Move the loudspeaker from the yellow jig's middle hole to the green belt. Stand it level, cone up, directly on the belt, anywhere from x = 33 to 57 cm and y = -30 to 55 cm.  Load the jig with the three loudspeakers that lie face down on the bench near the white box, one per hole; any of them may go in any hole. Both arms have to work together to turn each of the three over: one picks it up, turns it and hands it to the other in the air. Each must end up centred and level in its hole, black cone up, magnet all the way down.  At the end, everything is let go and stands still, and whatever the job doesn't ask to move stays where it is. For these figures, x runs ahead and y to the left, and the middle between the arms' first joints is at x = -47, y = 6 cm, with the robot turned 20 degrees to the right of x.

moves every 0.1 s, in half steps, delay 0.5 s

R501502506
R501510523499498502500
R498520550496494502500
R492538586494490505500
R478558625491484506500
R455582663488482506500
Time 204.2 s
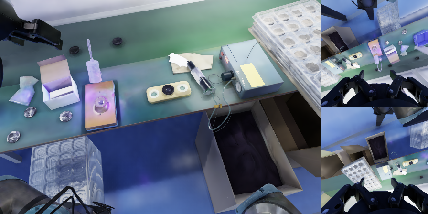C560 R609584320506588546401500512087 L430585344508589545401500517087

R423610696486478505500
R380640722485476504500
R393616677488480503500
R352640682489480502500
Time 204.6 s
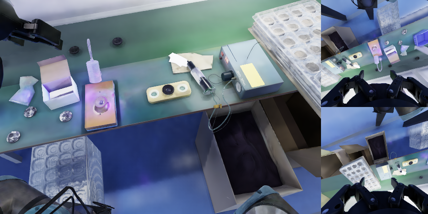C560 R608587326504589545401499510087 L430585344508589545401500517087

R383606630492486501500
R336638643490482500500
R284672646490480497500
R315646617492484497500
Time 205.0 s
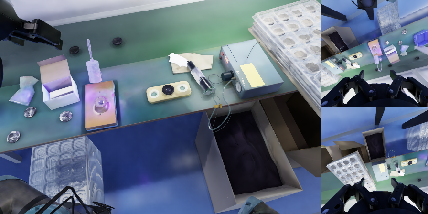C560 R601598347498591540400497502087 L430585344508589545401500517087

R265678611492480497500
R321634575494486498500
R277664564495484496500
R328624542497488498500
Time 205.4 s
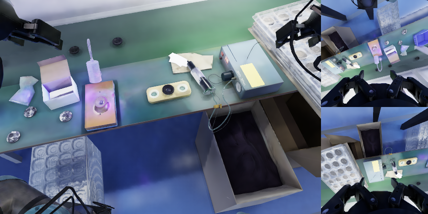C560 R585614366494593536400496494087 L430585344508589545401500517087

R284656530495486496500
R335618518497490498500
R300646505498488496500
R282660489498486496500
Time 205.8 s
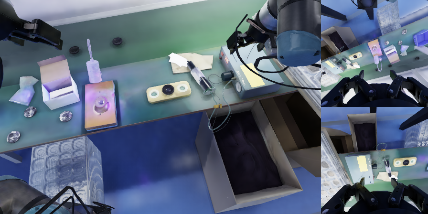C560 R560633380493594532401497487087 L430585344508589545401500517087

R322630486498488496500
R321634473498488496500
R343618467500490497500
R374598469500492497500
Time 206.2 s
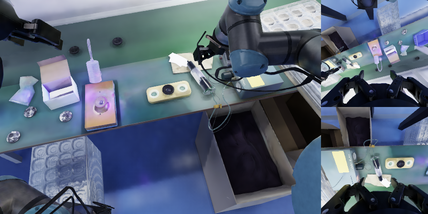C560 R537650384492595530402498482087 L430585344508589545401500517087

R411568477
R446542485
R472522492
R487510498
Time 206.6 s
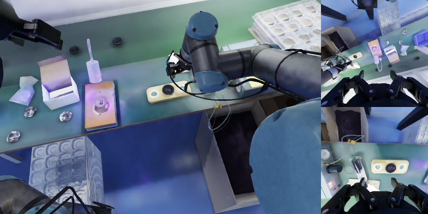C560 R514667383492595529403499477087 L430585344508589545401500517087

R493506500
hold
hold
hold
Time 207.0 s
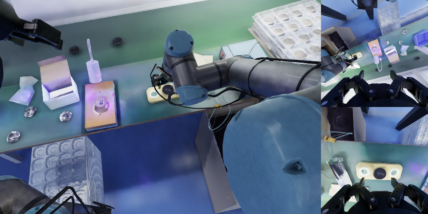C560 R502676380492596528403500474087 L430585344508589545401500517087

hold
hold
hold
hold
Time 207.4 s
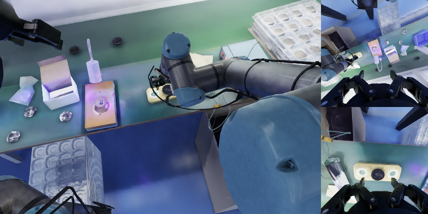C560 R500677379492596528403500474087 L430585344508589545401500517087

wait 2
L495508506
L479530522496498505500
L452566542491494508500
L417612563486492512500
L373658575479488515500
L327704574475486514500
L351670554478490509500
L319698534476488509500
L364648517482492504500
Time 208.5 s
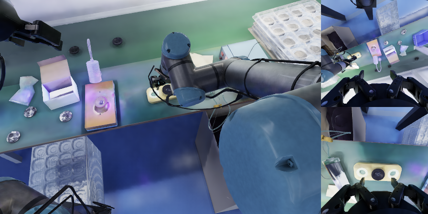C560 R501677379492596528403500474087 L427589346506589544401499516087

L329682493478490503500
L297714463474488501500
L331678460480490500500
L313704427478488496500
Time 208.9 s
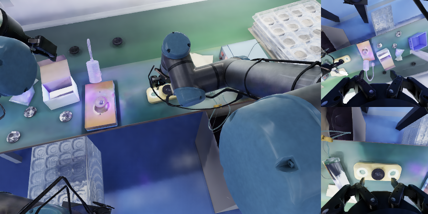C560 R501677379492596528403500474087 L411609355499593536401494511087

L365650438485492497500
L353670407482490494500
L353678382483490493500
L383642399488492493500
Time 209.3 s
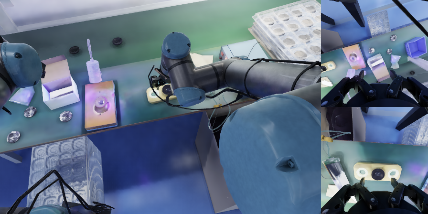C560 R501677379492596528403500474087 L390630356495596527401493508087

L391642388489492492500
L410624392489492492500
L430602406490494493500
L454572431494496495500
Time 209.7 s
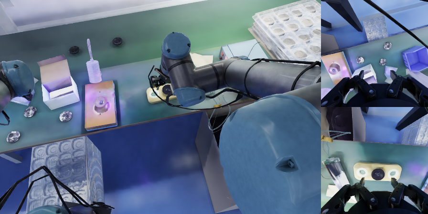C560 R501677379492596528403500474087 L371652348496598519400495504087

L472544457
L487524478
L494512488
L496506495
